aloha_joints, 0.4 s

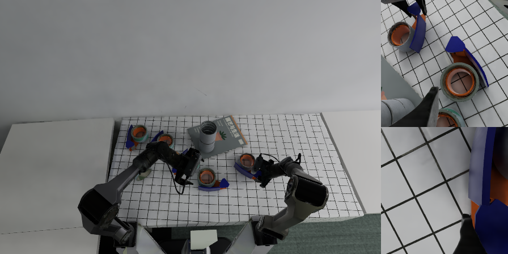R joints -25 97 -37 31 37 -109, 248 -325 33, 16 27 -95, 88 -48 1, 42. L joints -37 90 -68 -42 59 107, 212 -8 215, -7 -64 -77, -84 46 -30, 97. Camera -95 20 1066, 52 -1 -85, -1 -100 0
[-0.653, 1.564, -1.195, -0.725, 1.023, 1.860, 0.99, -0.429, 1.688, -0.643, 0.543, 0.644, -1.910, 0.43]

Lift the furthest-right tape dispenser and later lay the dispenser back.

[-0.690, 1.591, -1.240, -0.705, 1.028, 1.831, 1.00, -0.388, 1.562, -0.670, 0.464, 0.773, -1.830, 0.00]
